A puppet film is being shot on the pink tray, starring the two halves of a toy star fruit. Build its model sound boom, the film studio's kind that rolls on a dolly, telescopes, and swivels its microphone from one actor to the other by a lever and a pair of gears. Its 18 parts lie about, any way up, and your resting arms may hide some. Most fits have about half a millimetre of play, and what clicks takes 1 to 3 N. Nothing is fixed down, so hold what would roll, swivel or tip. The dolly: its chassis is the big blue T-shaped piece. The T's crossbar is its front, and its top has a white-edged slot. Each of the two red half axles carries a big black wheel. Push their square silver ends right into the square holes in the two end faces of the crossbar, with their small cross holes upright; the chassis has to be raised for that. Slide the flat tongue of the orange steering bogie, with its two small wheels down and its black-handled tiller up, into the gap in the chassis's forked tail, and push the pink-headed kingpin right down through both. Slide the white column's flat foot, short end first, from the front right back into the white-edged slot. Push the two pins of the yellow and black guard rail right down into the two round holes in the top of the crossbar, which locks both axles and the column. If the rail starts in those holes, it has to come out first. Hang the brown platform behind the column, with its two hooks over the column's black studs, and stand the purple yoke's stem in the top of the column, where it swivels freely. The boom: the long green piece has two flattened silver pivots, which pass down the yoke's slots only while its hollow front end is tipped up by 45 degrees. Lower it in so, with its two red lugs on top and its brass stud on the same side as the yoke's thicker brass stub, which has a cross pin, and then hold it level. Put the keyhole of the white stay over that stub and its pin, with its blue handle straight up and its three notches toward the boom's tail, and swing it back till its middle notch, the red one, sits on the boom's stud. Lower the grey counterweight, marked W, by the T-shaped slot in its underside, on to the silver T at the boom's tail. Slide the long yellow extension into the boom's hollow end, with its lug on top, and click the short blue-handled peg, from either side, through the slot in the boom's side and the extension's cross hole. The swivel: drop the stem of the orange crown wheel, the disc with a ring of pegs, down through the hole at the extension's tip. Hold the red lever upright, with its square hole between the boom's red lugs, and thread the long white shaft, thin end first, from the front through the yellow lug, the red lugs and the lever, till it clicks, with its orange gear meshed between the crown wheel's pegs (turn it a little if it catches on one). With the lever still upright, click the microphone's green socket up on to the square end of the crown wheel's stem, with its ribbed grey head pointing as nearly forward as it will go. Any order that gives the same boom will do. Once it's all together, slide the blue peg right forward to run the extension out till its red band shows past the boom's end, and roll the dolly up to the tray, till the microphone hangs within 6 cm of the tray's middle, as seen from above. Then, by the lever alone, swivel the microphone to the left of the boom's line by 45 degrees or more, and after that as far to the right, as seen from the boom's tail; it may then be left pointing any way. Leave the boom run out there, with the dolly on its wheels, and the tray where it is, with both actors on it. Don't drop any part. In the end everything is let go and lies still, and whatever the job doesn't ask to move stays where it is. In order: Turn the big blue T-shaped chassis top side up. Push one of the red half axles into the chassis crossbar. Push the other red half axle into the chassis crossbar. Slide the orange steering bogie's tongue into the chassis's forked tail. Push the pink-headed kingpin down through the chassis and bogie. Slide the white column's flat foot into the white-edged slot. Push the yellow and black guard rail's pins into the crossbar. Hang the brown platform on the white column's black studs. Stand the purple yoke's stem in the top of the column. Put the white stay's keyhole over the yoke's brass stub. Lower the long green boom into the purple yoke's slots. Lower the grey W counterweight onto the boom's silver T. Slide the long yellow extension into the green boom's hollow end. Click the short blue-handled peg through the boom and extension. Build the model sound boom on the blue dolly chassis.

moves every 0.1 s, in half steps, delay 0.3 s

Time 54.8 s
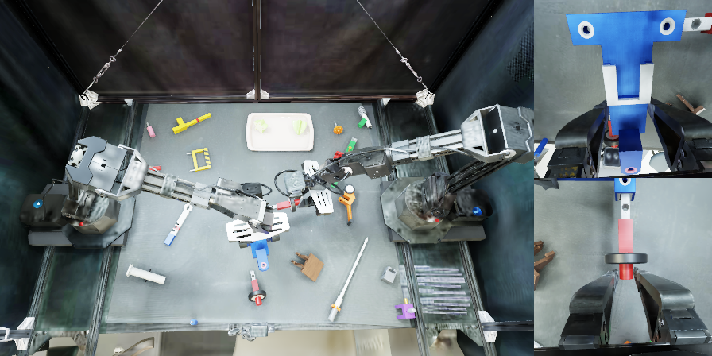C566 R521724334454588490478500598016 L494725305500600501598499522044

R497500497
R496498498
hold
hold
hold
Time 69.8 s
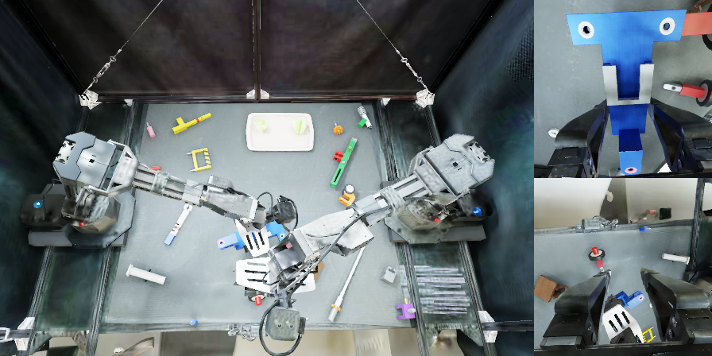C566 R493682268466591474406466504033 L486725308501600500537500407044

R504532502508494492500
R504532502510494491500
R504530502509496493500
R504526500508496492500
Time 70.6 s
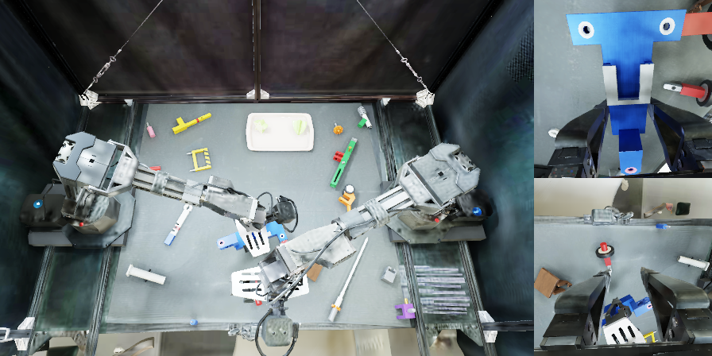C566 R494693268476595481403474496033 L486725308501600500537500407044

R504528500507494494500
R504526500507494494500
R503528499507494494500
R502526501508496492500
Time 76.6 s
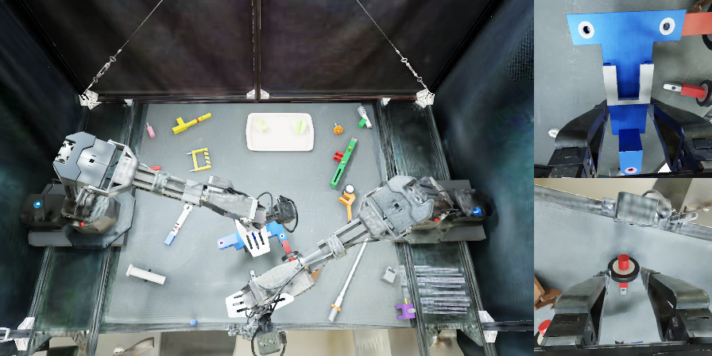C566 R494728267497600496403497477033 L486725308501600500537500407044

R503534503
R503532503
R500528504
R501530503
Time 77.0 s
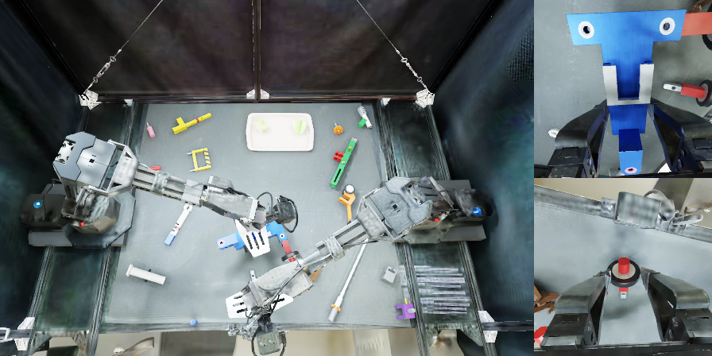C566 R494731267498600496403497477033 L486725308501600500537500407044

R500532504
R501534503
R501534503
R504534502
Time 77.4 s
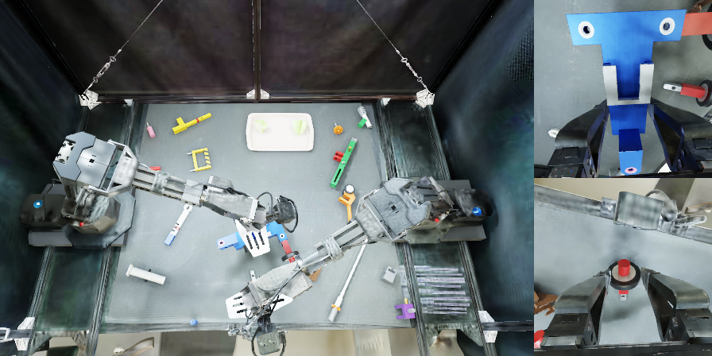C566 R494732267498600496403497476033 L486725308501600500537500407044

R505534504
R504534506
R503532503
R503530503
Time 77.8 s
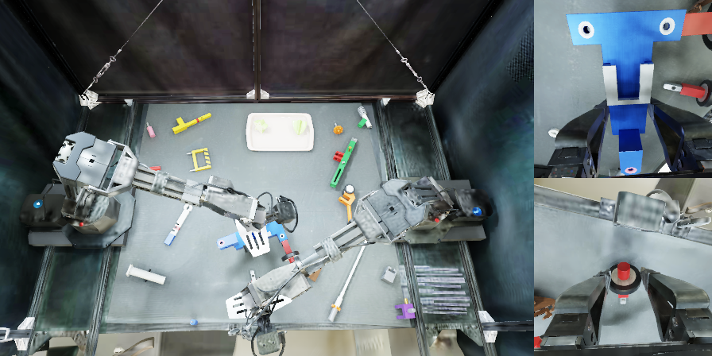C566 R494734267498600496403497476033 L486725308501600500537500407044

R502526505
R503522503
R502524505
R502522505
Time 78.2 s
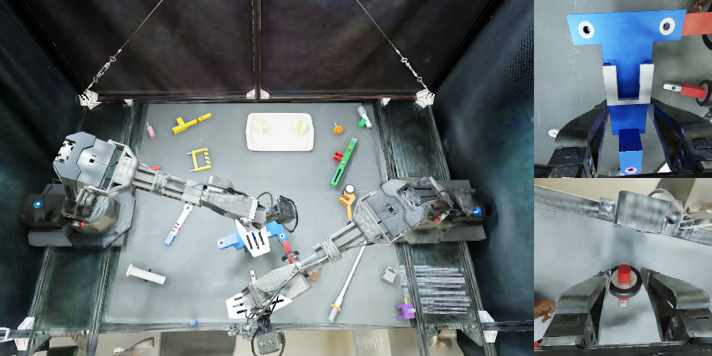C566 R494736267498600496403497476033 L486725308501600500537500407044

R501516503
R502510501
R499504502
hold
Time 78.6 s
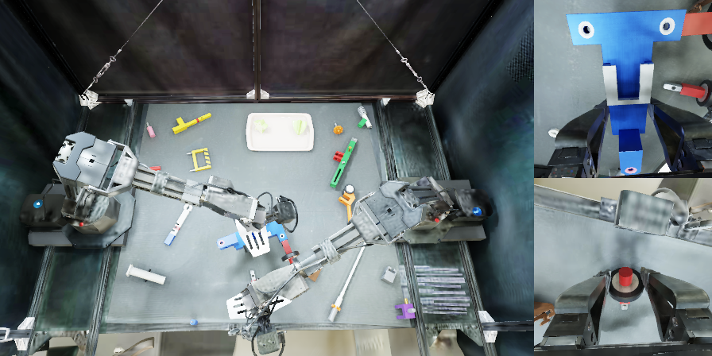C566 R495738267499600497403498476033 L486725308501600500537500407044

hold
hold
hold
hold
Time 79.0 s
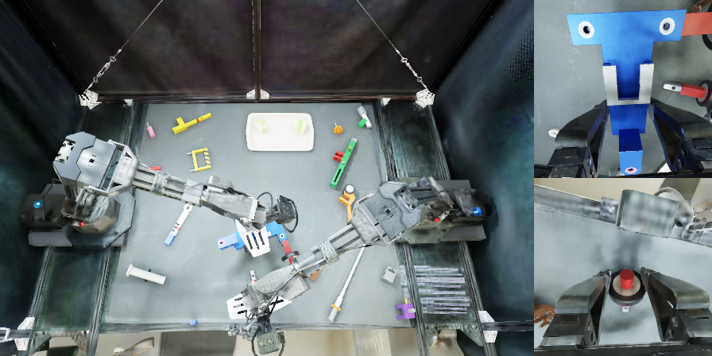C566 R495739267500600497403499476033 L486725308501600500537500407044

R500500500500500500467
R498500499499500502467
R499500502500502500480
R499498502500502500485
R500498500500500500485
R500500500500500500485
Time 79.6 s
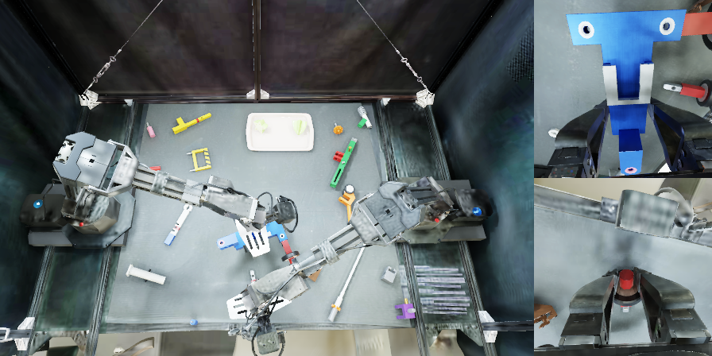C566 R495739267500600497403499476016 L486725308501600500537500407044

R500488500
R497474501
R498464499
R496456498
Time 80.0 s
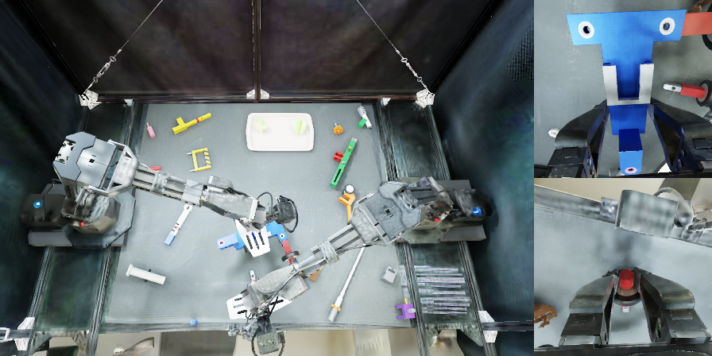C566 R495739267500600497403499476016 L486725308501600500537500407044

R493460497
R491464496496500505490
R491472496496500505490
R493474497498500506490
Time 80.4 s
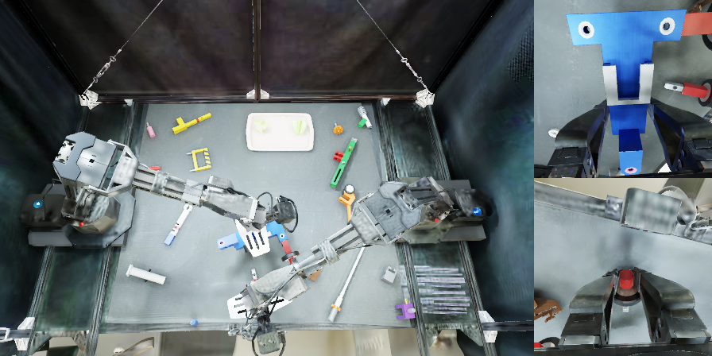C566 R496737268502600498403502476016 L486725308501600500537500407044

R493474495498500506490
R493474495498500506490
R495480496
R495486496
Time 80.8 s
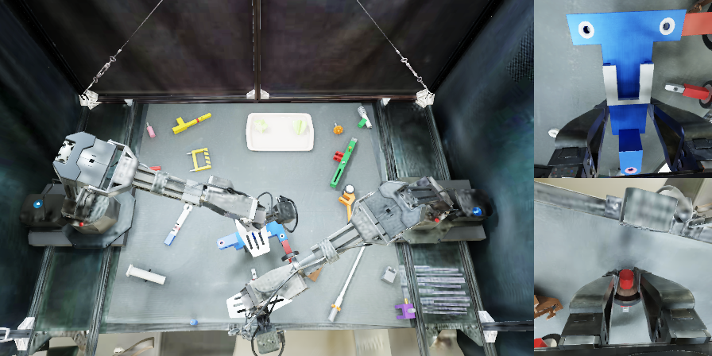C566 R496736268502600498403502477016 L486725308501600500537500407044

R499494497
hold
hold
hold
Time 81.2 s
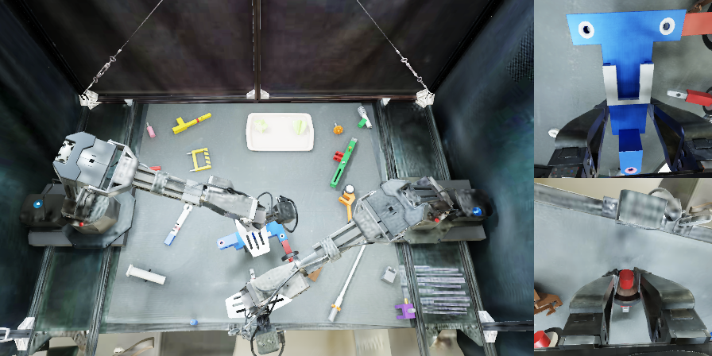C566 R495733268500600497403499476016 L486725308501600500537500407044

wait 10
R505490498
R510478498
R514470497
R516470498
R524480495501502498490
R530484496501506498490
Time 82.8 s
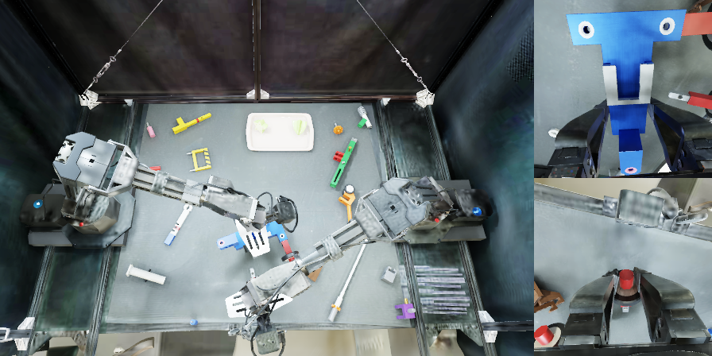C566 R495730268499600497403499477016 L486725308501600500537500407044

R532486496499506497490
R534486497500506496490
R534486497500506496490
R534486497500508496490
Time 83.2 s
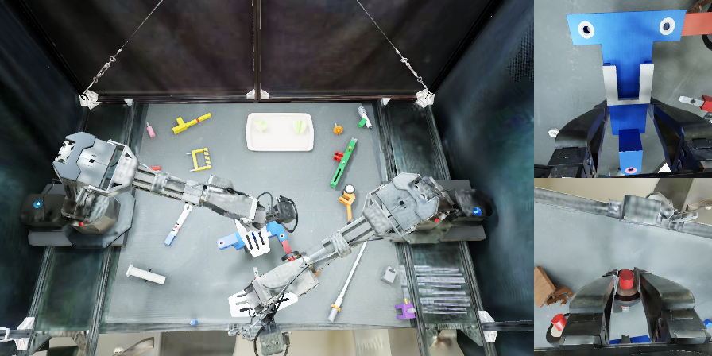C566 R497725267498600496402498480016 L486725308501600500537500407044

R533486495501508498490
R532490496502506496490
R532490496500506496490
R533488499500506496490
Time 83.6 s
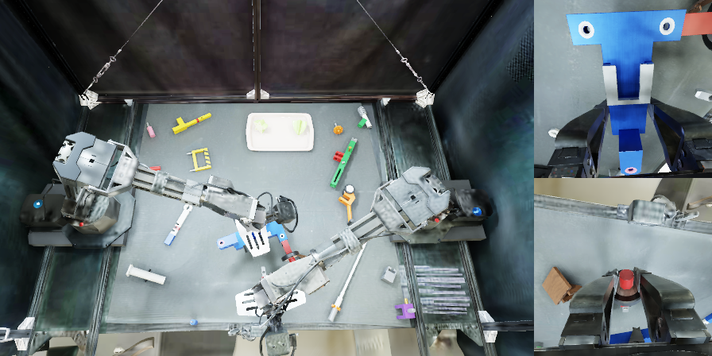C566 R501720267498600495401498485016 L486725308501600500537500407044

R535488500500506496490
R536488498501506498490
R534490497501506498490
R534492497500506496490
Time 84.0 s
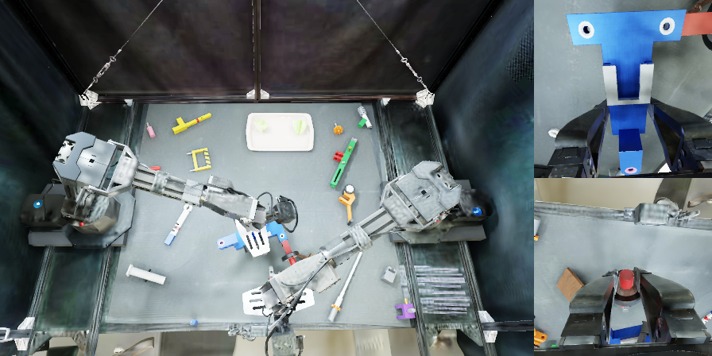C566 R505716266498600494401498489016 L486725308501600500537500407044

R533492499500506496490
R529494497500506496490
R530496502502506496490
R530494506500508496490
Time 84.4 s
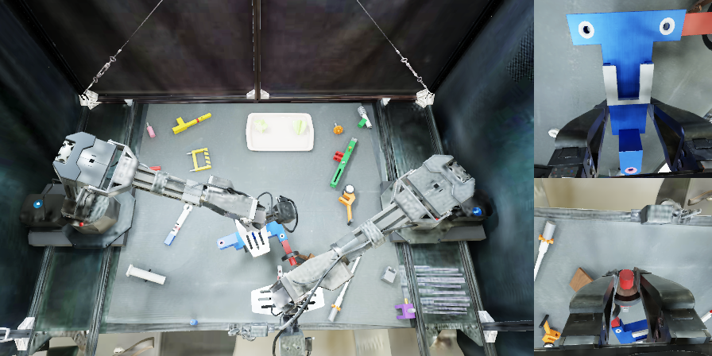C566 R510711266498600493400497494016 L486725308501600500537500407044

R531490509500510496490
R530490511500510496490
R528490512499510497490
R530492511500508496490
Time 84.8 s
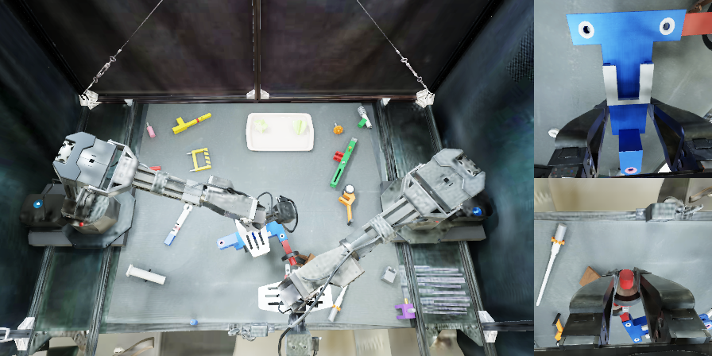C566 R513708266497600492400497499016 L486725308501600500537500407044

R524500506502506496490
R522504510502508496490
R522502514502508496490
R523496518500510496490
